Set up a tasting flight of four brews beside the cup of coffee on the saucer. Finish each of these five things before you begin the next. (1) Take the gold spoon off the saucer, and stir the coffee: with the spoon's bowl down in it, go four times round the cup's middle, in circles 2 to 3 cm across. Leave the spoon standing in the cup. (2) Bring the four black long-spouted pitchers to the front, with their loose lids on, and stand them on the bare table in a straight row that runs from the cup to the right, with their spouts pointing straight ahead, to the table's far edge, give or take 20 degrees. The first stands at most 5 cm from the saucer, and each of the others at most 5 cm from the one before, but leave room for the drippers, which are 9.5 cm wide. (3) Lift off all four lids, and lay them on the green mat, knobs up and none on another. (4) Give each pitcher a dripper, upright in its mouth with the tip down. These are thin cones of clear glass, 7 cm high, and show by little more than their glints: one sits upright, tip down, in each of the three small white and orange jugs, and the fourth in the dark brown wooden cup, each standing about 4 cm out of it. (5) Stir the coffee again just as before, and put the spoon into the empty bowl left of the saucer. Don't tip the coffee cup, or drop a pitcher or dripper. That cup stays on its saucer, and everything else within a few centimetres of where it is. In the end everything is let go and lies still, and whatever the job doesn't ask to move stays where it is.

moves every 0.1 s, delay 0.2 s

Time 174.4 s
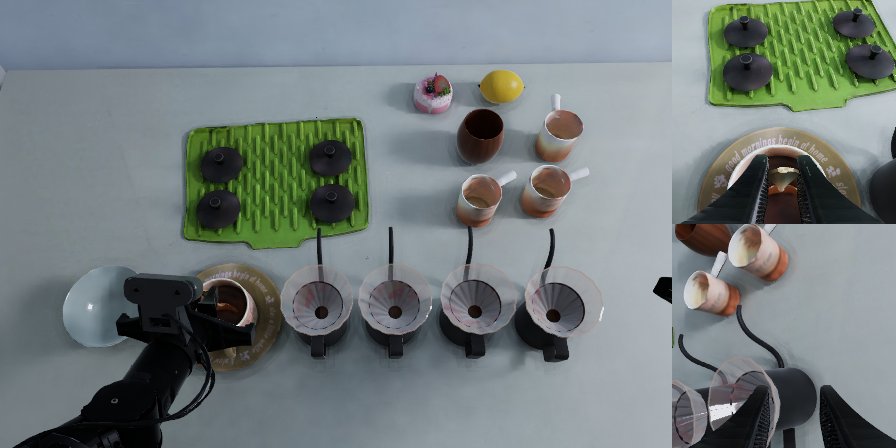C563 R594671313469576557583551476027 L450678316509560579599499489017

L509500512
L508499517
L501498518500498501490
L496498518500496501490
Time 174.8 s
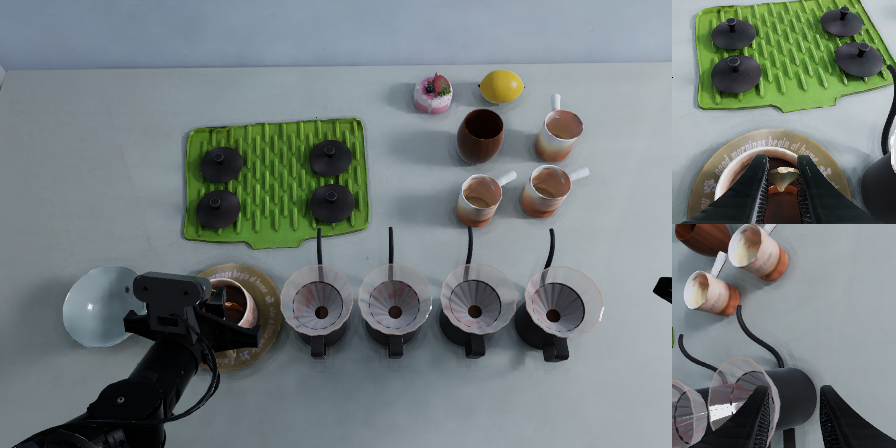C563 R594671313469576557583551476027 L452678319511560579599499487017

L491499513500494500490
L487499509500493500490
L487500502499494500490
L487500497499495501490
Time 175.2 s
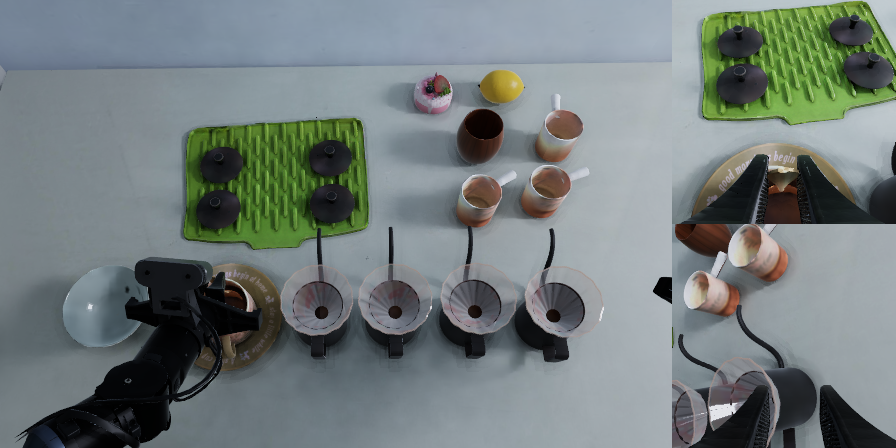C563 R594671313469576557583551476027 L450678322507560580600500492017

L491500490499497501490
L492500485
L497502484499500501490
L502502485499503501490
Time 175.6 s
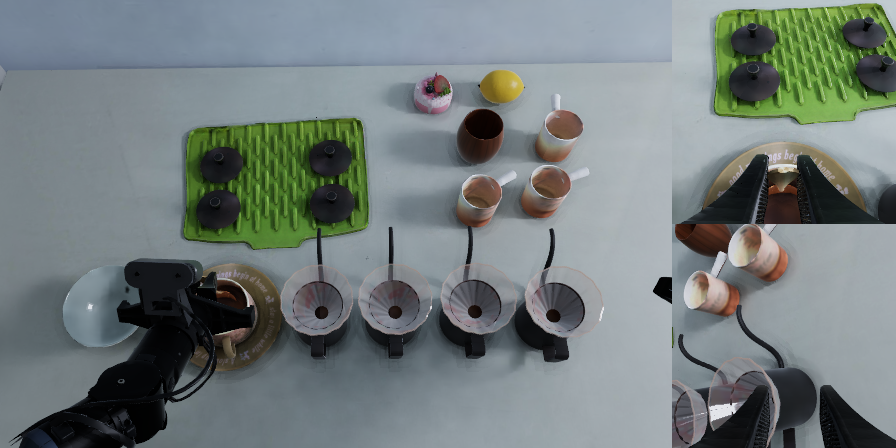C563 R594671313469576557583551476027 L447678320505560580600499494017

L507502489499505502490
L510502493499505502490
L510502500499504502490
L510501506500503502490
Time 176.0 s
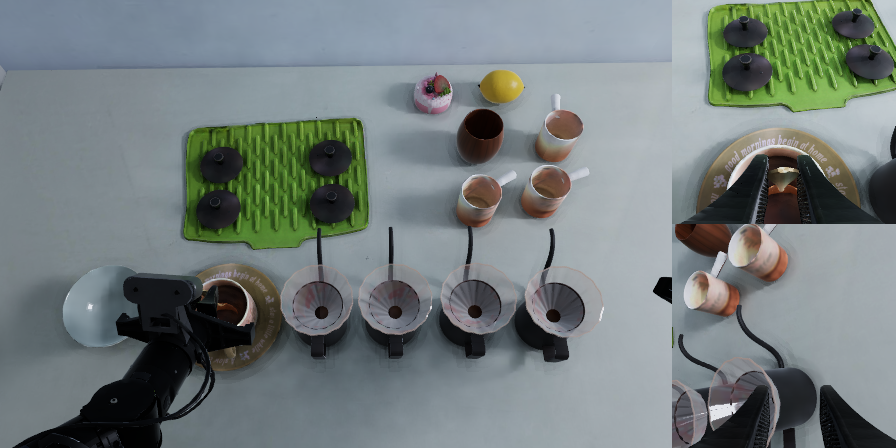C563 R594671313469576557583551476027 L450678316510560579599499489017

L508500512
L507499517500500501490
L501498518500498500490
L496498518500496500490
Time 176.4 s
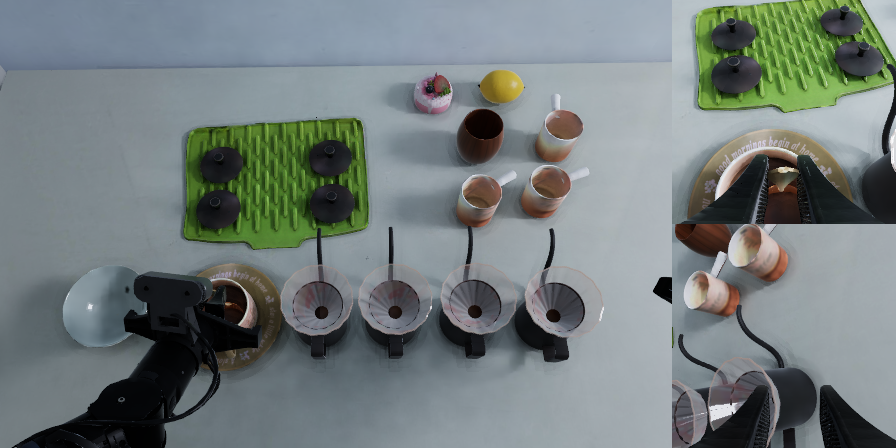C563 R594671313469576557583551476027 L452678318511560579599500487017

L491499513500494500490
L488499509500493500490
L487500502500494500490
L487500497500495500490
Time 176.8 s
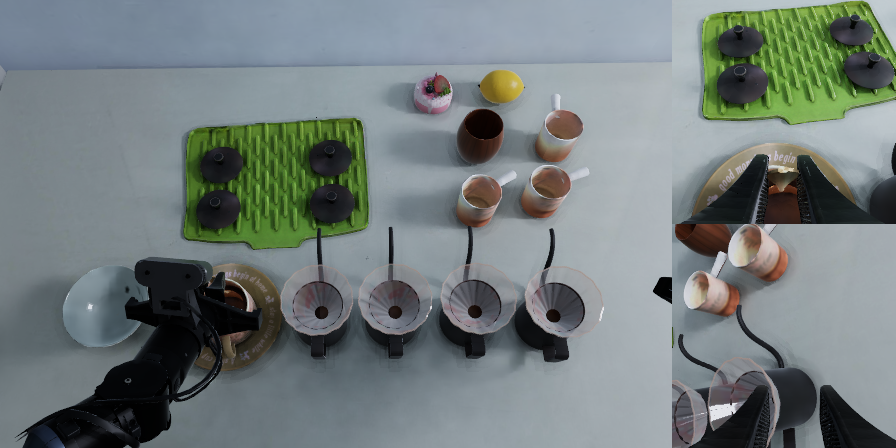C563 R594671313469576557583551476027 L450678322507560580600500491017

L490500491499497501490
L491501486
L496502484499500502490
L502502484499503502490
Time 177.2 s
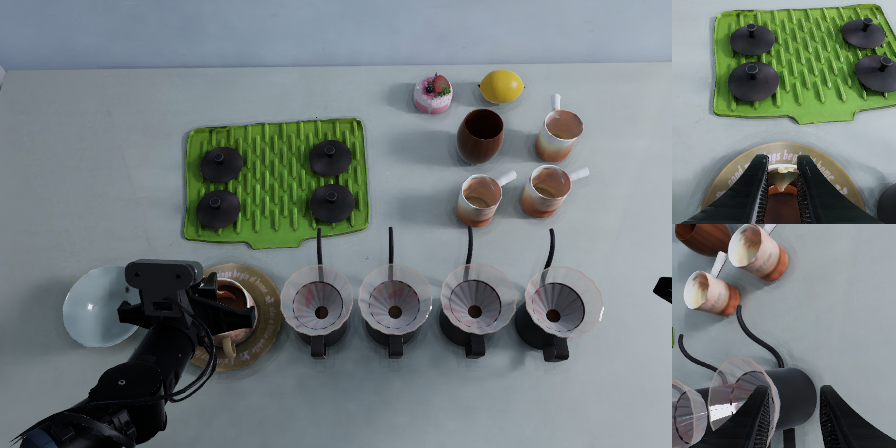C563 R594671313469576557583551476027 L448678320505560580600499495017

L507502489499504501490
L510501493499505501490
L510501500499504502490
L510501506500504502490
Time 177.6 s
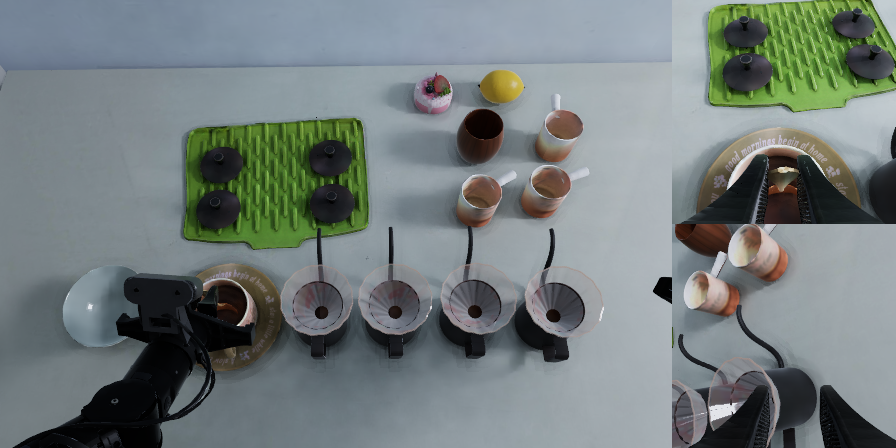C563 R594671313469576557583551476027 L450678316509560579599498489017

L508500512500502501490
L508499517
L502498518500498500490
L496498518500495500490
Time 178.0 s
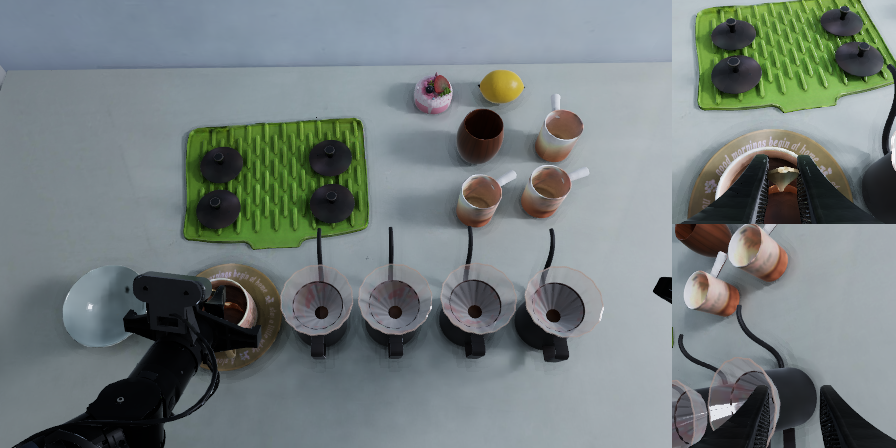C563 R594671313469576557583551476027 L452678318511560579599500487017

L491499513500494500490
L487499509500493500490
L487500502499494501490
L487500497499495501490
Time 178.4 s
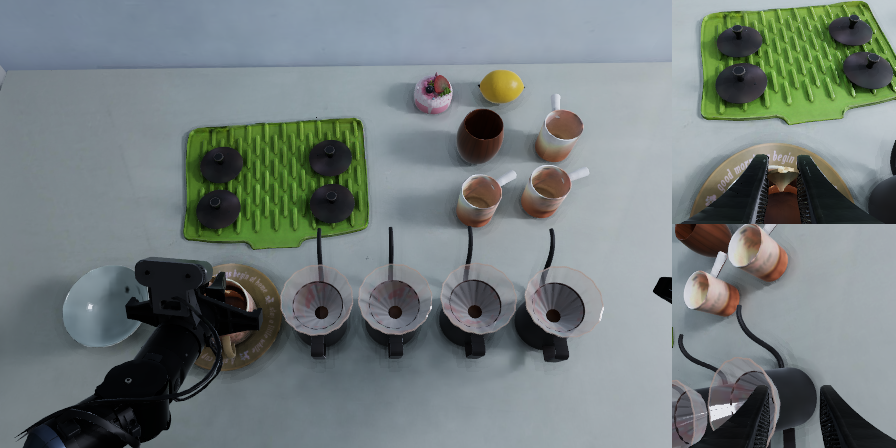C563 R594671313469576557583551476027 L449679322507560580600500492017

L490500490499497501490
L491500486
L493502488
L498502490499500502490
